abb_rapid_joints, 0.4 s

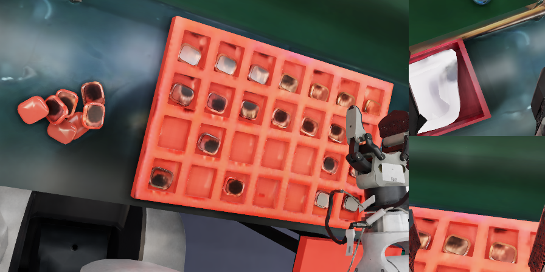R joints -128 -79 97 -136 -78 -6 16, 349 -239 192, 94 16 -29, 16 -99 -1, 77. L joints 112 -81 -120 -135 53 -33 -62, 333 325 198, 73 -24 -64, -32 -95 -1, 77. Camera 254 252 709, 1 -41 -91, 22 -89 40
T_ROB_R: MoveAbsJ [-127.8,-78.8,96.5,-135.6,-77.6,-5.6,16.3], vmax, fine, tool0;
T_ROB_R: g_MoveTo 77.4;
T_ROB_L: MoveAbsJ [112.0,-81.5,-120.5,-134.9,53.2,-32.6,-62.1], vmax, fine, tool0;
T_ROB_L: g_MoveTo 76.8;

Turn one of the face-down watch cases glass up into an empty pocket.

T_ROB_R: g_MoveTo 49.6;
T_ROB_L: MoveAbsJ [118.5,-80.9,-107.2,-140.4,60.9,-36.3,-66.8], vmax, fine, tool0;
T_ROB_L: g_MoveTo 49.8;
